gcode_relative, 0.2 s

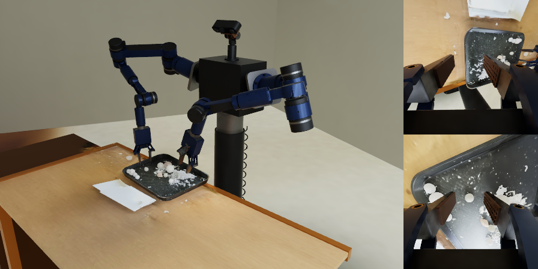R 321 -268 70, -3 4 -100, -95 31 4, 49. L 358 117 183, 1 -39 -92, 1 -92 39, 49. Base. Camera 1228 1229 846, -62 -71 -34, -75 66 0

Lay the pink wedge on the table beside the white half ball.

T1 G91 G1 X-4.0 Y53.2 Z7.0 A-0.7 B-0.7 C13.5 S49.8
T2 G91 G1 X0.0 Y0.0 Z0.0 A0.0 B0.0 C0.0 S50.2
